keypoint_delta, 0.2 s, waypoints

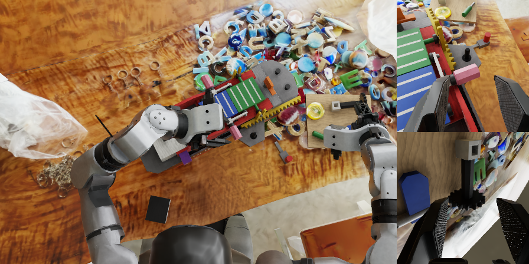R 363 761 217, 13 69 71, -20 -69 70, 44. L 59 706 165, 82 57 4, 6 -2 -100, 40. Camera 846, 0 97 23, 100 0 0

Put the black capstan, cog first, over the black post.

R500505502498505496497499503 L496490497506495499505492508
